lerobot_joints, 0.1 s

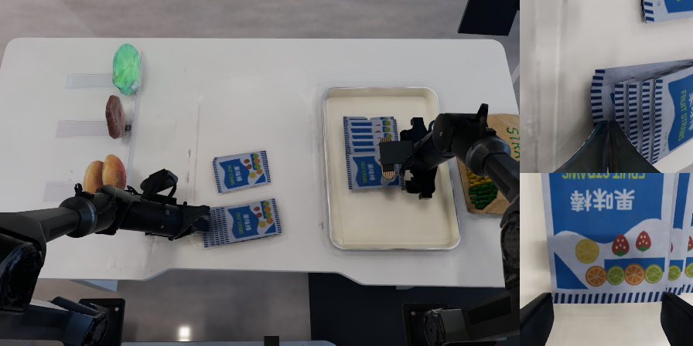R joints 3 97 -52 4 42 -92, 307 -279 41, 12 6 -99, 99 3 12, 72. L joints -18 92 -23 -78 32 46, 190 127 19, 9 -57 -81, 11 -81 58, 0. Camera -25 -1 857, 36 2 -93, 1 -100 -1
{"right_j1.pos": 2.6, "right_j2.pos": 97.2, "right_j3.pos": -51.8, "right_j4.pos": 3.6, "right_j5.pos": 41.9, "right_j6.pos": -91.5, "right_grip.pos": 72, "left_j1.pos": -18.0, "left_j2.pos": 91.9, "left_j3.pos": -22.6, "left_j4.pos": -78.4, "left_j5.pos": 32.2, "left_j6.pos": 45.8, "left_grip.pos": 0}

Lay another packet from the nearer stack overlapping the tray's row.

{"right_j1.pos": 1.8, "right_j2.pos": 98.8, "right_j3.pos": -50.4, "right_j4.pos": 3.6, "right_j5.pos": 39.8, "right_j6.pos": -91.7, "right_grip.pos": 66, "left_j1.pos": -18.3, "left_j2.pos": 92.4, "left_j3.pos": -22.8, "left_j4.pos": -76.6, "left_j5.pos": 31.7, "left_j6.pos": 44.1, "left_grip.pos": 0}
